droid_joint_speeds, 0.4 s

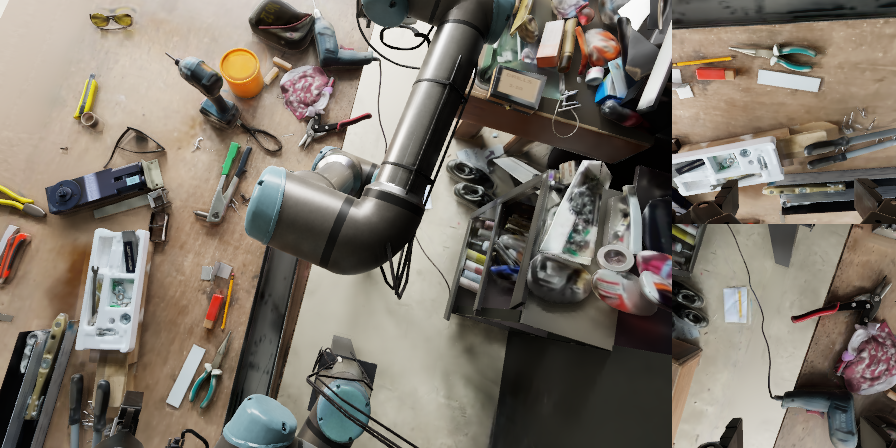R joints -9 -119 111 -90 -85 -27, 109 -598 1214, 7 -16 -98, 94 33 2, 88. L joints 73 -125 113 -103 -81 -16, 377 328 1266, 45 3 -89, -2 100 2, 88. Camera 76 28 1942, 5 -19 -98, -97 -24 0

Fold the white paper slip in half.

[-0.49, 0.26, 0.13, -0.27, -0.12, 0.28, 0.00, 0.00, 0.00, 0.00, 0.00, 0.00, 0.00, 0.00]
